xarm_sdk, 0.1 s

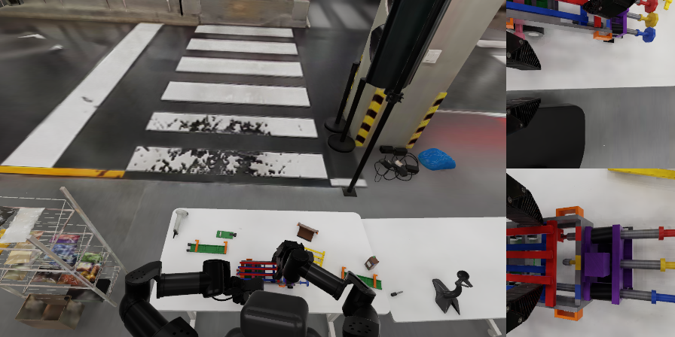R 439 -85 96, 1 24 -97, -100 4 0, 69. L 280 17 124, -2 -51 -86, -100 4 0, 34. Camera -95 78 1398, 69 -4 -72, -2 -100 3
right.set_servo_cartesian([439.0, -84.8, 95.8, -180.0, 14.1, -92.4])
right.set_gripper_position(579)
left.set_servo_cartesian([280.3, 17.0, 124.3, -179.8, -30.4, -92.4])
left.set_gripper_position(285)

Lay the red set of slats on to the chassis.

right.set_servo_cartesian([438.9, -84.8, 91.8, -179.9, 14.2, -92.4])
right.set_gripper_position(234)
left.set_servo_cartesian([280.4, 17.0, 124.4, -179.8, -30.4, -92.4])
left.set_gripper_position(284)
